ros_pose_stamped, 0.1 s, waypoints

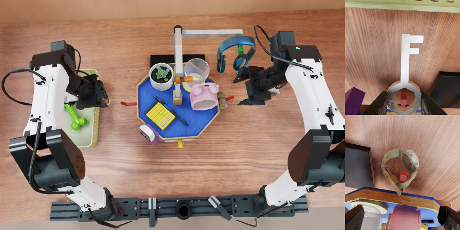R 345 -180 165, 4 49 -87, -99 -12 -11, 73. L 336 256 147, 0 -35 -94, 100 3 -1, 31. Camera 33 31 895, 32 0 -95, -2 -100 -1
right_pose: {position: {x: 0.3453, y: -0.1803, z: 0.1646}, orientation: {x: -0.734, y: 0.630, z: 0.148, w: 0.205}}
right_gripper: {position: 0.0727}
left_pose: {position: {x: 0.3362, y: 0.2563, z: 0.1469}, orientation: {x: 0.685, y: 0.707, z: -0.126, w: 0.124}}
left_gripper: {position: 0.0314}

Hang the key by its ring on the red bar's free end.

right_pose: {position: {x: 0.3455, y: -0.1799, z: 0.1644}, orientation: {x: -0.733, y: 0.632, z: 0.149, w: 0.202}}
right_gripper: {position: 0.0730}
left_pose: {position: {x: 0.3371, y: 0.2463, z: 0.1494}, orientation: {x: 0.681, y: 0.708, z: -0.133, w: 0.135}}
left_gripper: {position: 0.0000}
